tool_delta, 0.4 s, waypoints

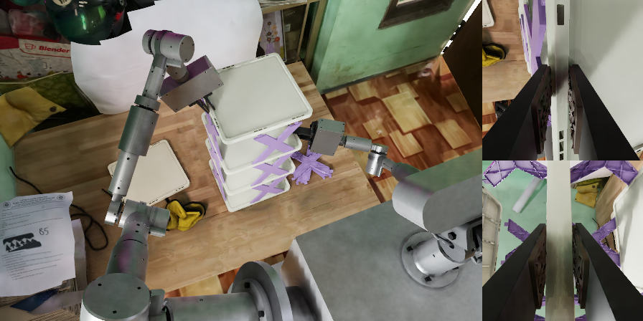R 169 1061 677, -98 0 22, 0 100 0, 15. L -92 853 627, 31 94 13, 87 -34 35, 11. Base. Camera 1408, 0 88 47, 100 0 0

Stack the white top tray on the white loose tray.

R501499499500500500554 L500507479500500500489 B500500500
